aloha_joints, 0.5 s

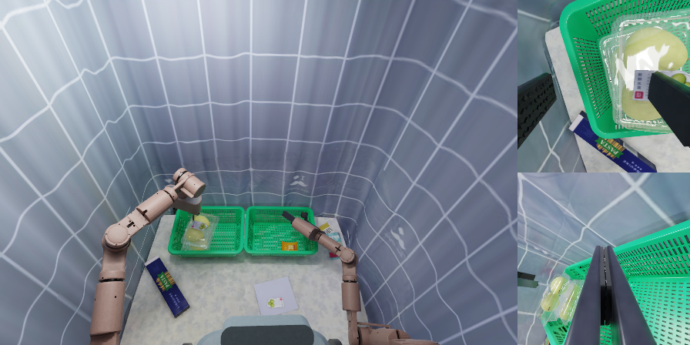R joints -74 88 96 -91 64 55 -9, 648 -145 185, 74 65 -19, 30 -56 -77, 0. L joints -15 84 25 -46 -104 81 -21, 641 310 209, 19 14 -97, -26 -95 -19, 82. Camera -84 30 1229, 69 -4 -72, -3 -100 3
[-0.267, 1.468, 0.434, -0.802, -1.817, 1.408, -0.363, 0.99, -1.299, 1.541, 1.683, -1.582, 1.110, 0.961, -0.163, 0.00]

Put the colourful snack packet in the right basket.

[-0.267, 1.468, 0.434, -0.802, -1.817, 1.408, -0.363, 1.00, -1.489, 1.475, 1.924, -1.715, 1.230, 0.997, -0.538, 0.00]
